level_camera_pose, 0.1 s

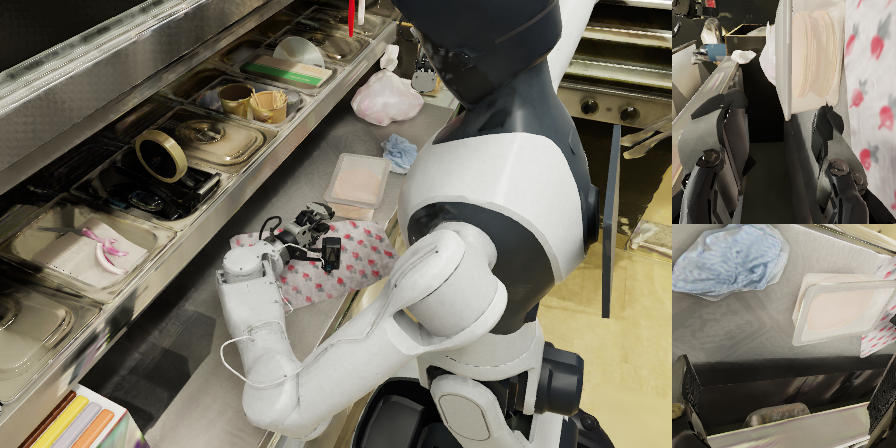R 213 630 1153, -13 93 -34, -6 -35 -93, 120. L -25 772 831, 64 8 76, -2 100 -8, 41. Camera 843, 0 69 72, 100 0 0
R553657538487593466494465407120 L494693458564508576498600492041

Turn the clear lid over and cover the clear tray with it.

done
